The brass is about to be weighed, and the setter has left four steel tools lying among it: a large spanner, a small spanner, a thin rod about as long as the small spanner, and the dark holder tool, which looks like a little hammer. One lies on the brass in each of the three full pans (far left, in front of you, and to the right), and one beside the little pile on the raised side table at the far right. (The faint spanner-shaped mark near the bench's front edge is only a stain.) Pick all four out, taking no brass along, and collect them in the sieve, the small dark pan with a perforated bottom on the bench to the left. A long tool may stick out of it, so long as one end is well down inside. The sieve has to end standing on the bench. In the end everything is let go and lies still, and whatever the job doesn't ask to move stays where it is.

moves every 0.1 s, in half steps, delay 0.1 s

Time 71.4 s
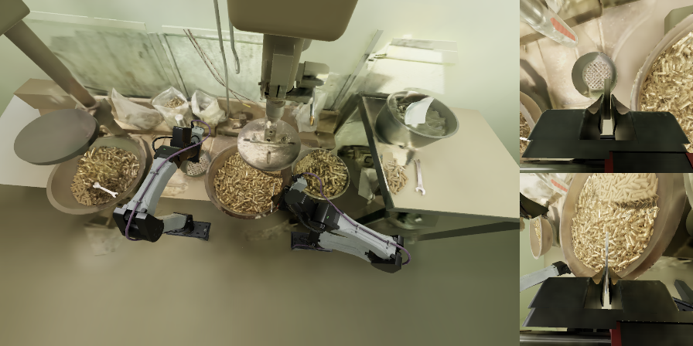C562 R523680311456557569581558504005 L429683364506575566597512478013

R423502519516508525496 L435562542499482510490
R439504517512508519496 L449556532497486510490
R436496521514508519496 L449554532499486510490
R428490522514508521496 L445554535503486510490
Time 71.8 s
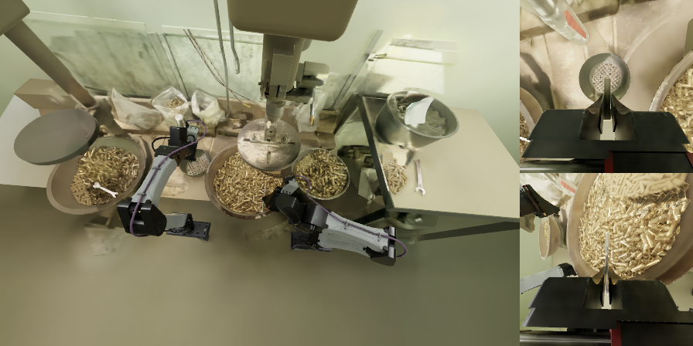C562 R513684311452553570578562506005 L421690370498575567598514486013

R413488521516504521496 L433564538503480510490
R433490520513504517496 L446558529501484510490
R432486524513504517496 L456562526501486510490
R424482526516504519496 L460566525503488510490
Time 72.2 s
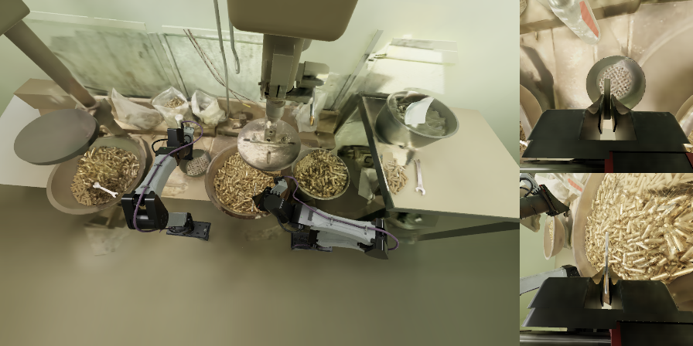C562 R502685312449549571575565509005 L413697374491573567598517495013

R410484528515502517496 L454582526503486510490
R426476524513502517496 L461570517499488508490
R422456531516500521496 L475568512501492506490
R415442537518498525496 L485564509502496506490
